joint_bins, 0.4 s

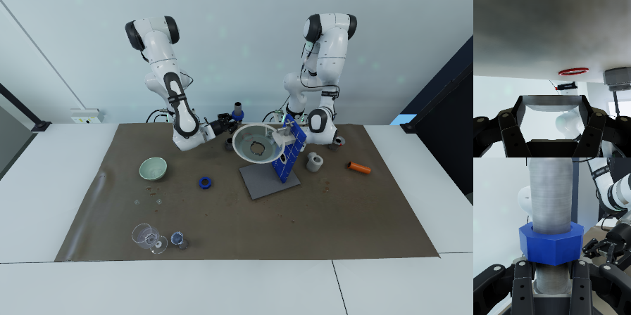R joints 11 9 9 -137 85 83 -144, 289 2 194, -50 86 7, 86 51 -3, 37. L joints -7 -1 -1 -150 -53 99 -21, 277 201 57, -46 -77 -45, 83 -55 10, 68. Camera 1044 -33 878, -59 3 -81, 2 100 2

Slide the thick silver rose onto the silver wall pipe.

128 128 128 128 128 128 128 0 128 116 130 129 108 102 208 81
